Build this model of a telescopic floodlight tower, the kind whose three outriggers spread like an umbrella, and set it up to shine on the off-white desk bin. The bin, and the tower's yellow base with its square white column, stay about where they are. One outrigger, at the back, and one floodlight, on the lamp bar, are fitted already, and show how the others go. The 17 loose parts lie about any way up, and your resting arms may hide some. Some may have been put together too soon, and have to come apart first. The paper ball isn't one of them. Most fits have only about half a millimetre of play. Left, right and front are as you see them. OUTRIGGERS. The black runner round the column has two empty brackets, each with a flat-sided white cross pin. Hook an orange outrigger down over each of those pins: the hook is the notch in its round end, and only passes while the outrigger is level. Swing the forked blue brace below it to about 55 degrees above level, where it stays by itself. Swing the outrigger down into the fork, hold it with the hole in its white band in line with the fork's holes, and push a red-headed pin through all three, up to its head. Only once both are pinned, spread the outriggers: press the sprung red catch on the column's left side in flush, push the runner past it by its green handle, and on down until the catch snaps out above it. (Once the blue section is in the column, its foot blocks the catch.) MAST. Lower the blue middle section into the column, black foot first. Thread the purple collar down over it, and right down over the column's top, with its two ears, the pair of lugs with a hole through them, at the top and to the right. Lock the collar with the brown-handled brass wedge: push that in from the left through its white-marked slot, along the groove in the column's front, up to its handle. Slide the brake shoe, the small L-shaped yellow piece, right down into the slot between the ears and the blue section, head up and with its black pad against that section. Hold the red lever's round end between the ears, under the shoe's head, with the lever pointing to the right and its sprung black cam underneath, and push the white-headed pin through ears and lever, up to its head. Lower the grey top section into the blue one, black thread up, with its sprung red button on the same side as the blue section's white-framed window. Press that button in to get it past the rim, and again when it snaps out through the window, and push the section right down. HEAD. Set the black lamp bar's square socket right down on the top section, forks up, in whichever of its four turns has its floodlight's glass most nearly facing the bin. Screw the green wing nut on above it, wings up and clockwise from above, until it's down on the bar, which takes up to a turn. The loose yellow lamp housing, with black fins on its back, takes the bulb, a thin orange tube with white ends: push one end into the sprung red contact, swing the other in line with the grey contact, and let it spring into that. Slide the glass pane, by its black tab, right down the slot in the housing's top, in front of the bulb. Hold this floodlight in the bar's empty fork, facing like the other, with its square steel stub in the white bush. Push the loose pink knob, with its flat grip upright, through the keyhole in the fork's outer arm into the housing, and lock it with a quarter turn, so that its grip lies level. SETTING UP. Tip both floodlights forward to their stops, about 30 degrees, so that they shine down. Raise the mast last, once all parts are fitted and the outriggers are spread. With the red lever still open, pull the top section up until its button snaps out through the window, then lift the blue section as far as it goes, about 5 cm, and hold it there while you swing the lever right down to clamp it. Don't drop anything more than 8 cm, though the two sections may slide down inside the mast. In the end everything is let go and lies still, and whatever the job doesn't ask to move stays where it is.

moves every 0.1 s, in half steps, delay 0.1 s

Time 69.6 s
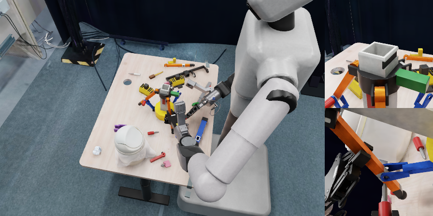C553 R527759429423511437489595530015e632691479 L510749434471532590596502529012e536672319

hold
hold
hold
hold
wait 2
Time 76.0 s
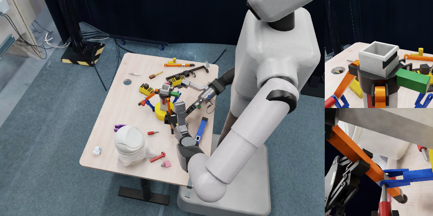C553 R524759429428514432488594531015e628693483 L510749434471533590595502530012e536672319

R494498498
R490498499
R488498497
R484496497
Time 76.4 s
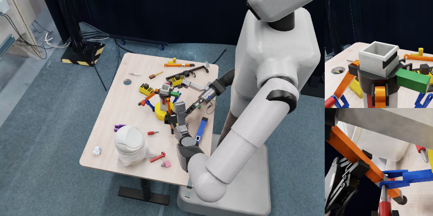C553 R524759428428514432489594531015e628693482 L510749434471533590595502530012e536672319

R500500500
R500500500
hold
hold
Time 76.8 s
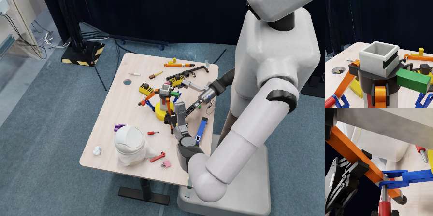C553 R524759428428514432489594531015e628693482 L510749434471533590595503530012e536672319

hold
R502500500
R506500500
R506500500
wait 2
